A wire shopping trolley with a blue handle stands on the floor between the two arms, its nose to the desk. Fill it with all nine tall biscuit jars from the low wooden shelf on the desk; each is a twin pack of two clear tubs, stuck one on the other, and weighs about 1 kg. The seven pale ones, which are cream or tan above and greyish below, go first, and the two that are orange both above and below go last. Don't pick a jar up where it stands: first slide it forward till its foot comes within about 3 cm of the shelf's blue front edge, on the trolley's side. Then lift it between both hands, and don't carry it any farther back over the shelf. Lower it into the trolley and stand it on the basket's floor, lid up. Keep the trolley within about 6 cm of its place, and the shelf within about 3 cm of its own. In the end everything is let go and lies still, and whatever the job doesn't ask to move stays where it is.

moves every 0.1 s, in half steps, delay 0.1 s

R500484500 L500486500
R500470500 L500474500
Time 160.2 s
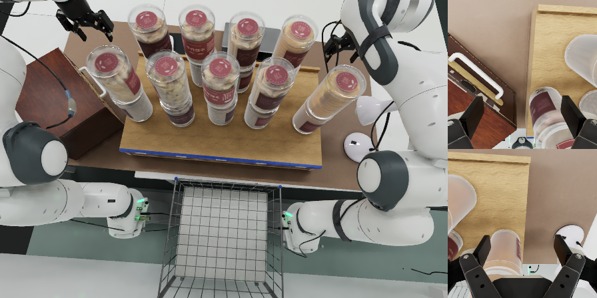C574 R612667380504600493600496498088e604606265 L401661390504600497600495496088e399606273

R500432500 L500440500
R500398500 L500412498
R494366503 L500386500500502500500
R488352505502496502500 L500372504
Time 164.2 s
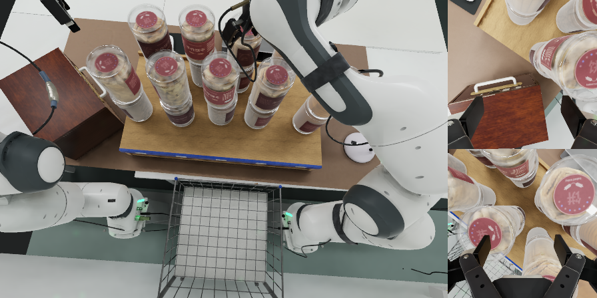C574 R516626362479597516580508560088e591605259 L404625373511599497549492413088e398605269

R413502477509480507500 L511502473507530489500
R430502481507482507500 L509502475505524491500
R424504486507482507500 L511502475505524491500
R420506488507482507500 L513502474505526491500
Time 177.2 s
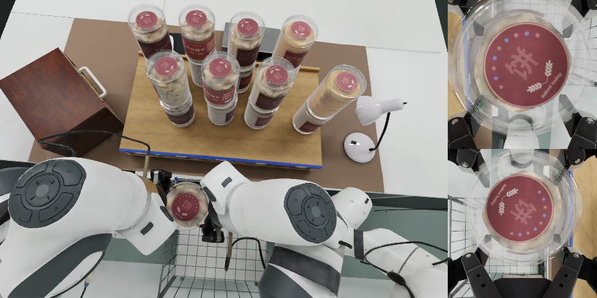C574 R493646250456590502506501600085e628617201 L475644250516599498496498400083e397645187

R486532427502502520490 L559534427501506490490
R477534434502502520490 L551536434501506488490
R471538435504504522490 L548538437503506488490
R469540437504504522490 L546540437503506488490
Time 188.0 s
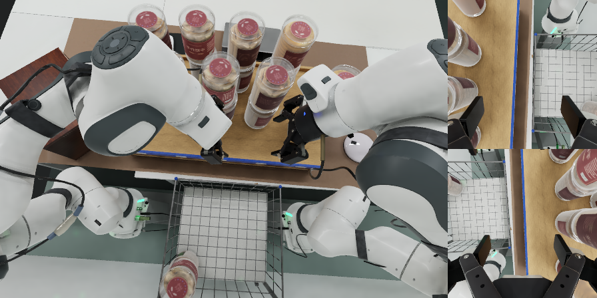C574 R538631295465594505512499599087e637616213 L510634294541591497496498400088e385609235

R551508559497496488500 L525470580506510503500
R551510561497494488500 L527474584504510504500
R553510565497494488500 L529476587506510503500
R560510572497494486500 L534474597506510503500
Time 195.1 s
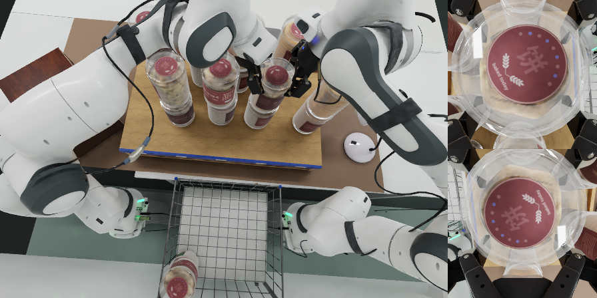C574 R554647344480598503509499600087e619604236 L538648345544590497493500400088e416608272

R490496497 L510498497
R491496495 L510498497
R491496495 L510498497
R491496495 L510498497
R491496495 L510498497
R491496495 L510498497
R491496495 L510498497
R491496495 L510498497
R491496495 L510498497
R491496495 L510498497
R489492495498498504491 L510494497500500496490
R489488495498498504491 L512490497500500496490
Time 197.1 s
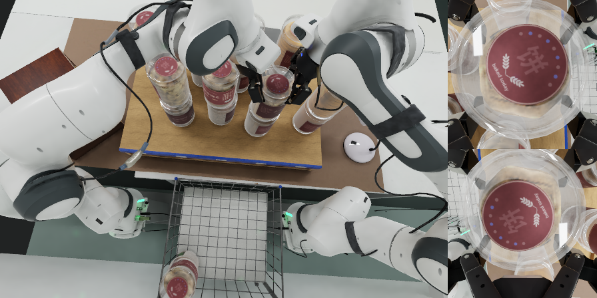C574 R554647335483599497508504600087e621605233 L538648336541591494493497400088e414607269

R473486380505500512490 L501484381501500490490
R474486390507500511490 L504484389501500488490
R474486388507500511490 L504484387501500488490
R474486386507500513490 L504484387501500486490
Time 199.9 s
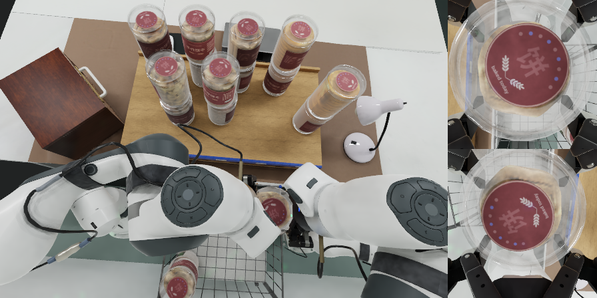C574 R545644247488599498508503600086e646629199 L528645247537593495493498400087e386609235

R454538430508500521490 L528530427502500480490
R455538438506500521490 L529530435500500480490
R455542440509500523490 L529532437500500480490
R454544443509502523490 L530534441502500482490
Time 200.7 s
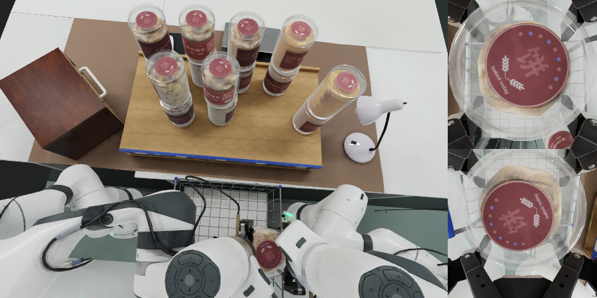C574 R545659221490599497507504600086e654642194 L528661222538592495493497400087e383611230

R451544457509502525490 L527532453502500482490
R451544457509502527490 L529532453502498482490
R452542461509502527490 L530530457502498482490
R454544463511502527490 L532532458504498481490
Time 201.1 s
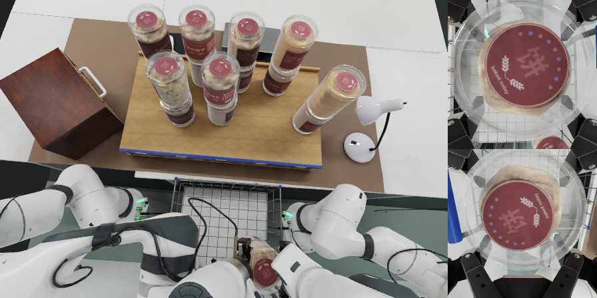C574 R545668209490599497506504600086e658647194 L527669210538592495493497400087e383611228

R458548464509504525490 L536536462502500482490
R461546472509504525490e530560499 L539536468502500484490
R470554479509506523490e537562510 L546542475502500486490
R476560484509506523490 L552550482503498488490
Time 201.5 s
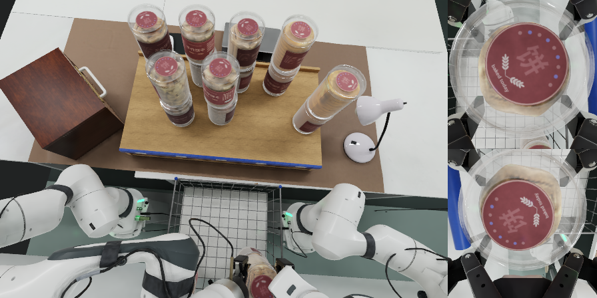C574 R544676198489599497505503600085e662652195 L527677198540591495493498400086e383612226

R481558494507506523490 L555546490501498488490
R488564503507506523490e549568529 L560552500501498488490
R495568513509506523490e552574539 L565556509503498490490
R492556523509506523490 L560546520503498490490
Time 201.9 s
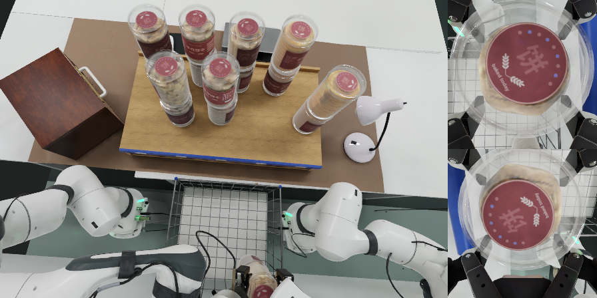C574 R547686189489599497505504600085e667655201 L529687190541591494492497400086e388612224

R489558527509506523490 L559548524503496490490
R483554530509508523490e538558536 L553546529505496491490
R480548534508508521490e532550533 L548542531507496491490
R476544539508508521490 L538536538507496491490
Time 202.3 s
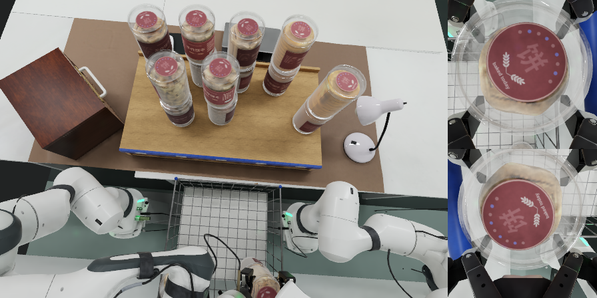C574 R551696186488599497504503600084e673658209 L533696186541591492491496400086e395611224

R472536543506508519490 L531530541507496491490
R469530546506510519490e518530522 L525526544507494491494
R461518548504512520490e514524517 L525520546507494491500
R459512549504512522500 L525516546507496489500e508500499
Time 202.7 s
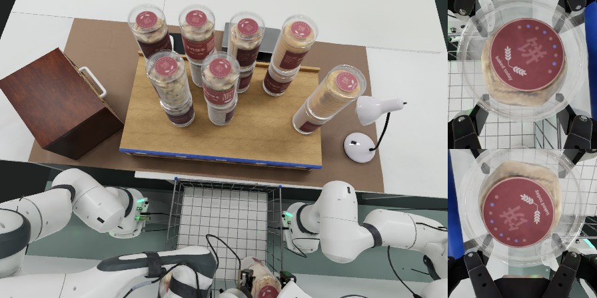C574 R554702185487599498503502600079e676658215 L534701185541591492491495400077e398611224

R500500500500500500500 L500500500500500500500
R500500500 L500500500
R496498502 L498502504
R489500513 L500510520
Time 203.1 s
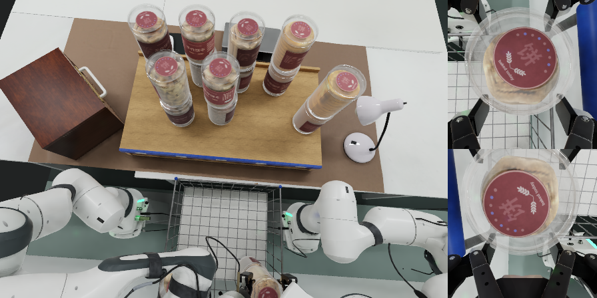C574 R556704183487599497501503600074e677658219 L534701182542590489491492401078e399611225

R486502522502506502500 L497518532508498501500
R485502526502508504500 L496524537508498503500e495504490
R485502526502508504500 L496524537508498503500
R485502526502508504500 L496526537508498503500
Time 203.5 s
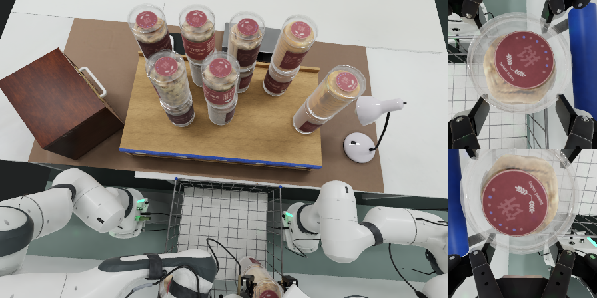C574 R557703182488599496500504600074e677657219 L534699181543590488491491401078e399611225

R485502526502506504500 L496526537508498503500
R485502526502506504500 L496524535508498503500
R484502524502504504500 L495522533508498503500
R486502524504504504500 L497520530508500501500
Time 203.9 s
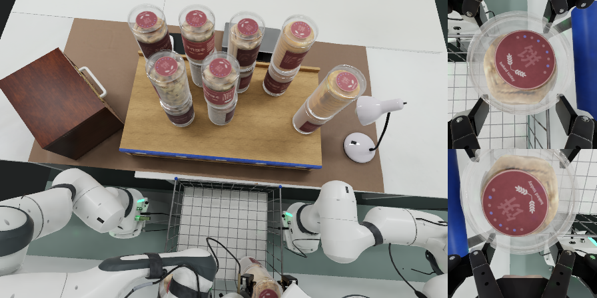C574 R556703182488599496502504600074e677657219 L534700182542590489492491401078e399611225

R486502522504502504500 L497520528508500501500
R488502519504502504500 L497518528508500499500
R488502519504502504500 L499518526508500499500
R488500519504502504500 L499518526508500499500
R484502524507510513513 L484520540516498496510
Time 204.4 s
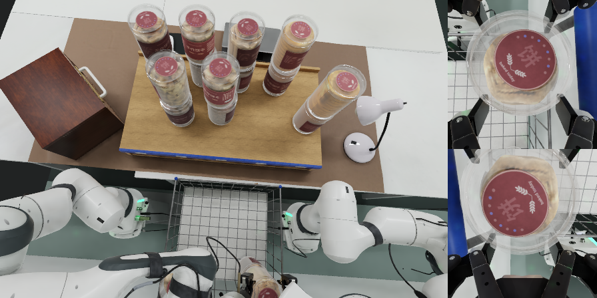C574 R556704183488599496502504600074e677657219 L534700182542590489492492401078e399611225

R479504528510518523513 L472522555523496493510
R491494527512516523513 L462512554523496493509
R514484519512508517500e527544547 L457494549521496492500
R525460511509502513500e522524552 L464468538519496492500
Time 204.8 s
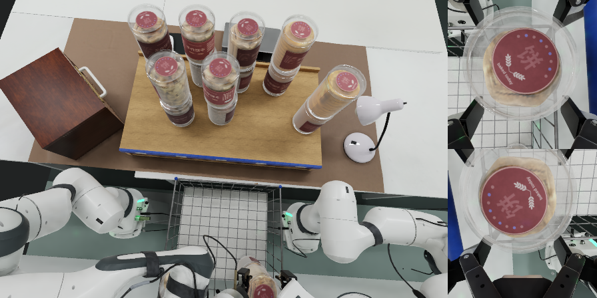C574 R553704185483599499509502600087e677659219 L531702184541591492492495400088e396611224

R530442503505498510500 L471452533515496492500
R526416501503496506500 L478434537513496495500
R521396504e497472530 L482420540512496497500
R515406529e497472524 L480426560512496499500
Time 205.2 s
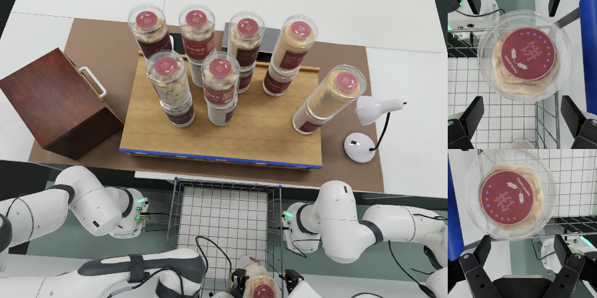C574 R554696187478598502511501599087e679659223 L528696186543590495493498400088e389612223

R509422547504498500500 L476436579510498499500
R504442560 L472452592510500499500
R499452568504496498500 L466458598510500499500
R498452573504494498500e496478519 L460462601508502499500
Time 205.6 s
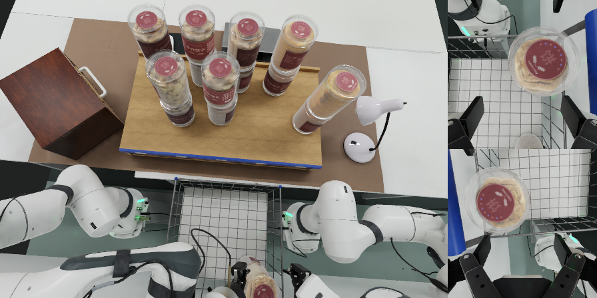C574 R554685195476597502513501599087e679657226 L527685195543590497494500400088e384613225

R496452577504492498500e494476517 L456460599508502499500
R496454577504492498500 L454458597506500499500
R496456577504492496500 L454456595
R494456577504492496500 L453456591
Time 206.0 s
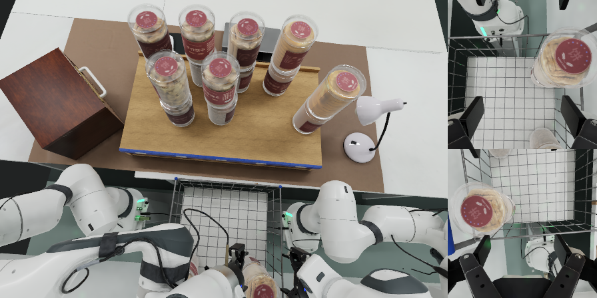C574 R551678207473596503513501599087e678655228 L525679208543590499494501400088e379613227

R492454579504492496500 L451456590
R492450579504492496500 L451456588504502500500
R492448579504494496500 L451456586
R490446577504494496500 L451456586
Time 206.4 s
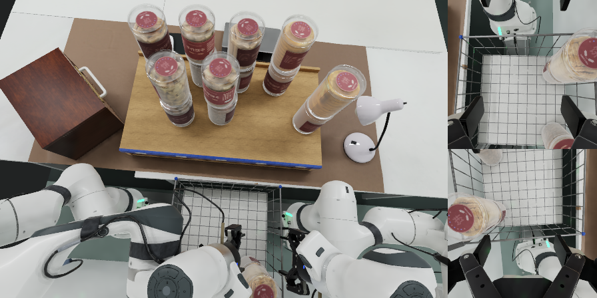C574 R549672220472596503513501599087e678654227 L522672222543590500495502400088e375614228

R490444577504492496500 L453458585502504500500
R488444580503492494500 L453458585
R486444580503492494500 L453458583
R484444580503494494500 L453458583504504502500
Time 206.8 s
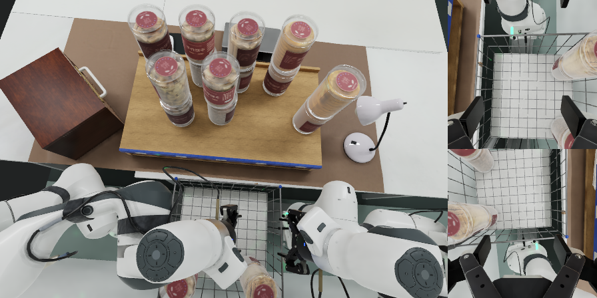C574 R547665233470595503513501599087e676650226 L519664235542591499495501400088e372615228

R485444582504494496500 L453456583504504502500
R488456558504494496500 L460466559506504501500
R486456558504492496500 L462464560506504501500
R485454564504492496500 L463460566508504501500
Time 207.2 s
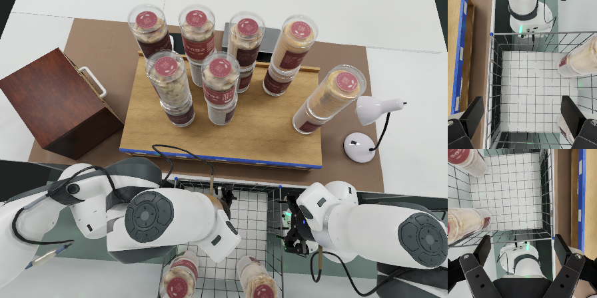C574 R546659244470595503513501599087e673645226 L516659246542591498495500400088e370615230

R482448576504494498500 L460454579508504503500
R484458560504494496500 L465462564506502501500
R480456562504494496500 L465460566506502501500
R479454569504494496500 L465458570506502501500
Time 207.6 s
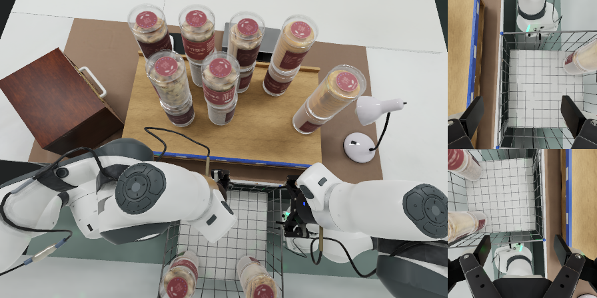C574 R544654254469595503513501599087e670640227 L513654255542591498495500400088e370614231

R478448581504494498500 L462452578506504503500
R483458564504492498500 L466462562506504503500
R481456566504492496500 L469460564506504503500
R479454571504494496500 L471460567506504503500
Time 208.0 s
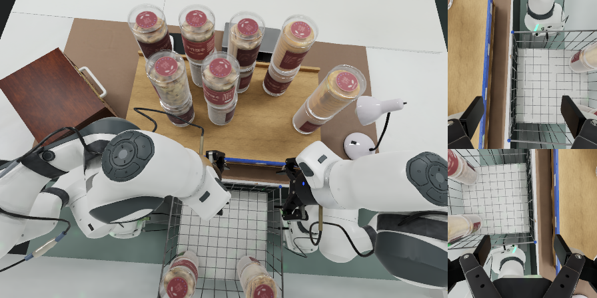C574 R542648263468595503513501599087e667635228 L510648266542591499495501400088e370614232

R476448581504494498500 L470456578506504503500
R481458564504494498500e456450507 L476464561504504504500
R479458569504494496500e453448509 L478464563502506504500
R478458575506494495500 L481464568503506506500
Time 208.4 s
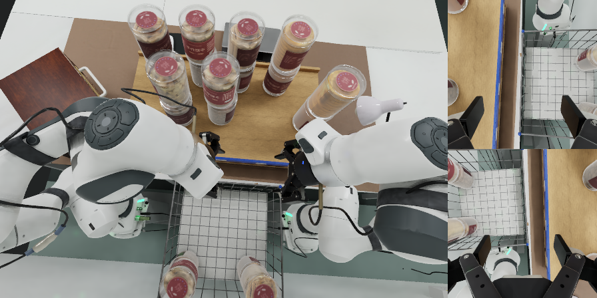C574 R540643273467594503512502599087e663630230 L507642275542591500496502400088e371613232

R477452585506494497500 L478460581505506506500
R479462567504494496500 L483468564504506504500
R477464571504494496500 L481468566502506504500
R476464577504494496500 L479468571503506506500
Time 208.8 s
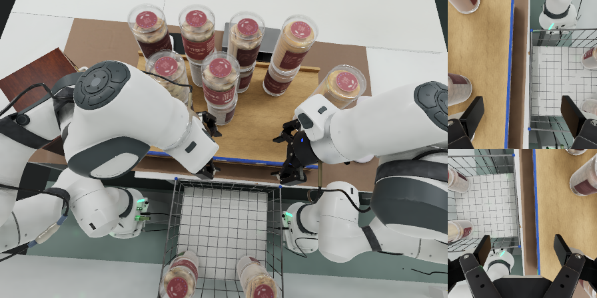C574 R538638283466594503513501599087e658624232 L504637286541591500496502400088e373612235

R475462589506494497500 L474464581503506506500
R477468571504494498500 L479470565504506504500
R476470573504494496500 L479472569504506504500
R474472577506492495500 L478474573505506506500
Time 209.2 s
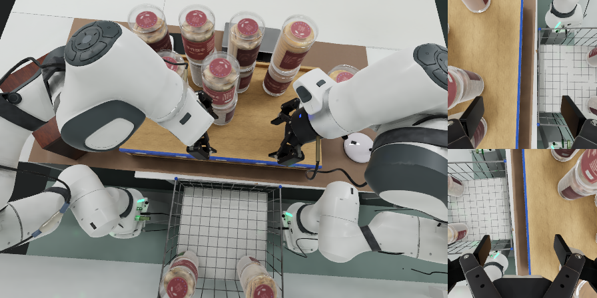C574 R537634294465594503513501599087e653620235 L502634296541591500495502400088e376610238

R471470588506492497500 L473472583503506506500
R473476569504492498500e444462526 L479476565503506506500
R469478572504492496500e441462528 L479480571502506504500
R468480576504494496500 L478482575502506504500
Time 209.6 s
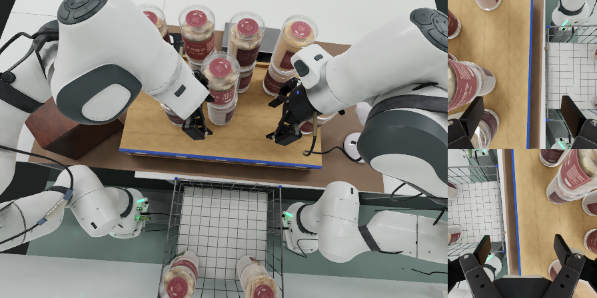C574 R535632306464593504513501599087e648616238 L499631307540592500495502400088e380608241

R465480586504494498500 L473480585504506504500
R469484570502494498500 L475482567502506504500
R467486570502492498500 L475484569503506506500
R463486572502492498500 L476486573503506506500
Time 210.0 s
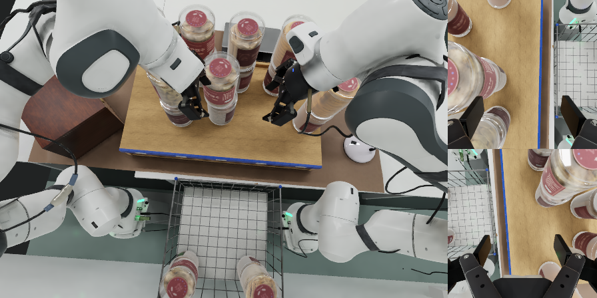C574 R533631318464593505514500599087e642612241 L497630319540592500496501400088e383607245

R460486581502490500500 L473486585505506506500
R462488562500490500500 L477488567504506504500
R461490565500492500500 L475490571502506504500
R457490567498492500500 L474490573502506504500
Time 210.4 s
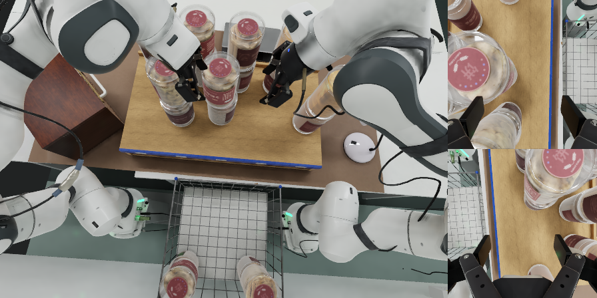C574 R532631330464593506514499599087e635609246 L494629330539592500496502400088e388605250

R455490569498492502500 L472490575502506504500
R458490561500490502500 L475490567502506504500
R457490553500490500500 L478490559502506504500
R460490540500492500500e432484521 L483488548502506504500
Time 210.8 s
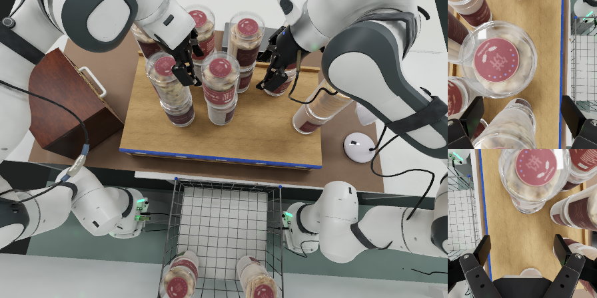C574 R530631341463593506514499599087e629607250 L491630341538593500496502400088e391605254

R461488532500492500500e435486517 L482488540502506502500
R465490528500492500500 L483488532502506502500
R469490525500492500500 L483488526502506502500
R472492521500492500500 L484486520502508502500
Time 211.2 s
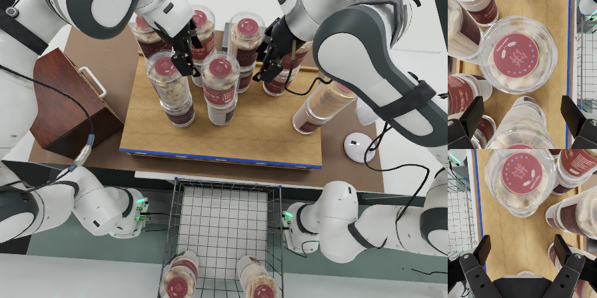C574 R528631346463593506514499599087e623606252 L490630347537593500496502400088e394604258

R472492519500492500500 L484486518502508502500
R472492517500492500500 L484486518502506502500
R471492515500492500500 L486488520502506502500
R471492511500492500500 L486488516502506500500
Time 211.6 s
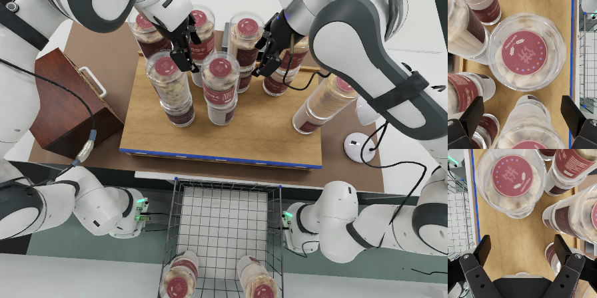C574 R527631350462592506514499599087e620605253 L490630350537593500496502400088e396604259

R472492505500492500500 L487488509502506500500
R472492499500492500500 L488488503502506500500
R473492495500492500500 L490488499502506500500
R473492493500490500500 L490488499502506500500
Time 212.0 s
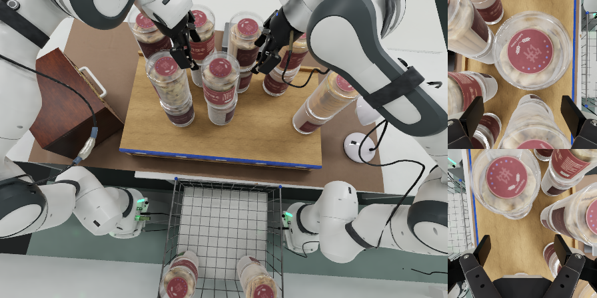C574 R527631352462592506514499599087e618605254 L489630352537593501496502400088e396604260

R473492493500490500500 L490488499502508500500
R477494494500492500500 L490490499
R485498496 L492492499
R494500497 L498496498
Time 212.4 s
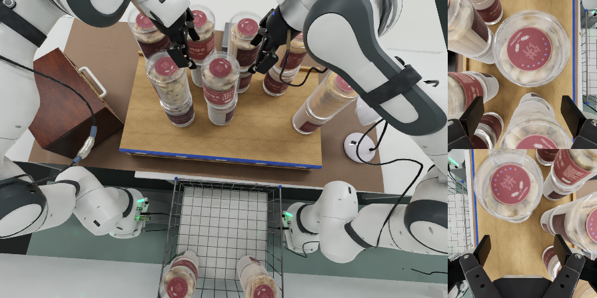C574 R524630351461592506511499599087e617604254 L488629352536593501493503400088e396604260

hold
R504498498
R504498498
R504500498
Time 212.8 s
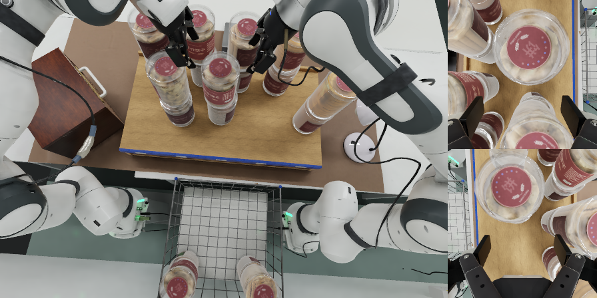C574 R523630351462592505510499599087e615604255 L488628352536593501493504400088e396604260

R502500496
R502502496
R500502496
R502502496
R502502496
R502502496
R488524483498498500500 L505530491496500498500
R475548471498496500500 L508558485492500497500
R475550471 L508560485492500497500
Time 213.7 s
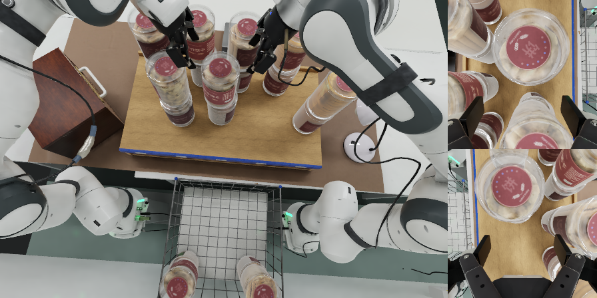C574 R523631351463593504510499600087e615604255 L488630352536593499492502400088e396604260

R477566476 L511572491
R486568483 L509570493
R495556488 L505558493
R491548489 L513548489
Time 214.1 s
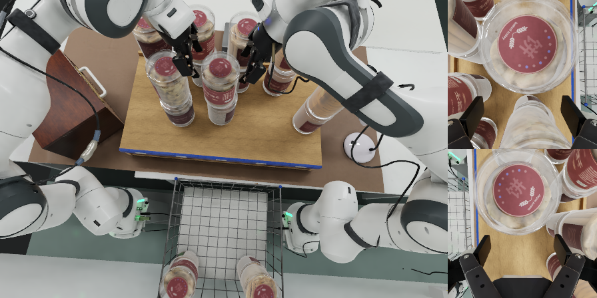C574 R519640349464593502508501600087e615604254 L490640351536593496492498400088e396604260

R487538491 L517538486
R483532492 L521530486504498496500
R485524492 L515520486504498496500
R483514494 L517510488
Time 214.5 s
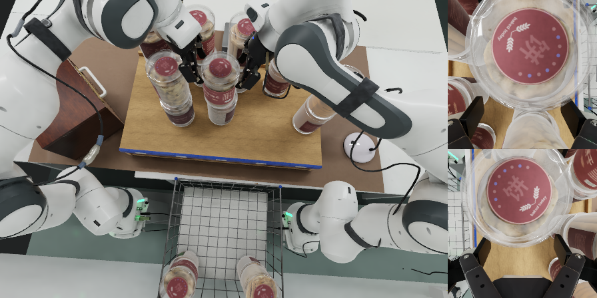C574 R517646348463593502508501600087e616604254 L492647351536593495492498400088e397604260

R481506496 L517502488
R480500498 L519500490
R476500501 L521500492
R474500503 L523500493
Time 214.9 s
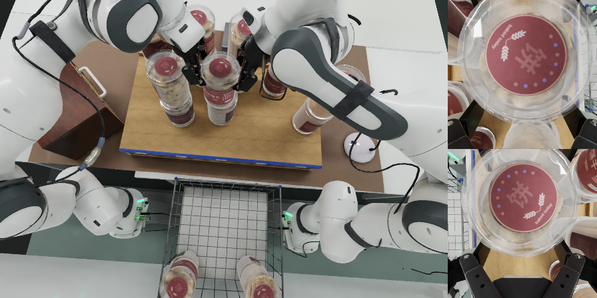C574 R515647348463593502507500600087e615604254 L494647350536593496491499400088e397604260

R472502505 L526500495
R477502507 L524502497502494498500
R481504510 L520502498502494498500
R483504510 L516500500502494498500
